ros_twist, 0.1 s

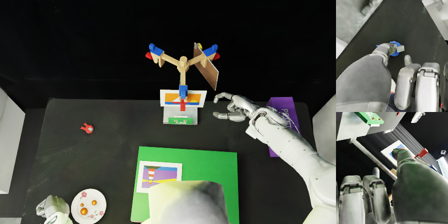R 594 -129 178, 4 84 -55, -99 10 9, 45, tips -52 -70 200, -47 -123 200, -22 -77 99, -1 -79 92, 17 -86 81. L 207 492 43, -5 64 -77, 100 7 0, 28, tips -45 80 196, -44 116 196, -20 76 100, 0 78 94, 19 84 83. Camera 49 44 1232, 45 1 -90, 2 -100 -1

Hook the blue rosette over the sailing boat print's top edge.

right_twist: {linear: {x: 0.000, y: 0.000, z: 0.000}, angular: {x: 0.00, y: 0.00, z: 0.00}}
right_gripper: {position: 0.048}
right_thumb: {thumb_x: 0.000, thumb_y: 0.000, thumb_z: 0.000}
right_index: {index_x: 0.000, index_y: 0.000, index_z: 0.000}
right_middle: {middle_x: 0.000, middle_y: 0.000, middle_z: 0.000}
right_ring: {ring_x: 0.000, ring_y: 0.000, ring_z: 0.000}
right_little: {little_x: 0.000, little_y: 0.000, little_z: 0.000}
left_twist: {linear: {x: 0.000, y: 0.000, z: 0.000}, angular: {x: 0.00, y: 0.00, z: 0.00}}
left_gripper: {position: 0.031}
left_thumb: {thumb_x: 0.000, thumb_y: 0.000, thumb_z: 0.000}
left_index: {index_x: 0.000, index_y: 0.000, index_z: 0.000}
left_middle: {middle_x: 0.000, middle_y: 0.000, middle_z: 0.000}
left_ring: {ring_x: 0.000, ring_y: 0.000, ring_z: 0.000}
left_little: {little_x: 0.000, little_y: 0.000, little_z: 0.000}
